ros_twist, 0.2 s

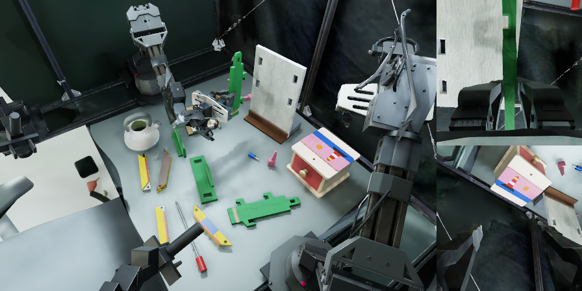R 176 -343 365, 40 26 -88, -61 79 -4, 61. L 126 60 196, 96 23 -18, -24 97 -8, 11. Camera -311 -529 794, 35 55 -76, 84 -55 -1

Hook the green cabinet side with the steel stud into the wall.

right_twist: {linear: {x: -0.001, y: 0.003, z: 0.001}, angular: {x: 0.00, y: -0.01, z: 0.03}}
right_gripper: {position: 0.062}
left_twist: {linear: {x: 0.055, y: 0.002, z: 0.040}, angular: {x: 0.24, y: -0.29, z: -0.12}}
left_gripper: {position: 0.000}
